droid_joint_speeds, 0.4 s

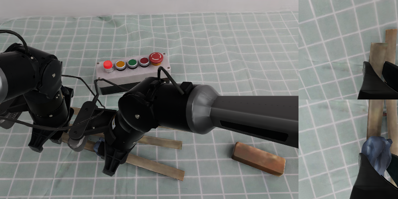R joints 54 116 -84 9 39 -24, 257 123 54, 11 41 -91, 95 -30 -2, 32. L joints -17 96 -59 11 57 -93, 294 237 57, 3 16 -99, 96 -29 -2, 21. Camera 30 31 517, 60 2 -80, -2 -100 -3

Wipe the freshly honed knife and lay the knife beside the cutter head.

[-0.08, -0.25, 0.59, 0.10, -0.32, -0.22, 0.75, 0.01, 0.00, 0.00, 0.00, 0.00, 0.00, 1.00]
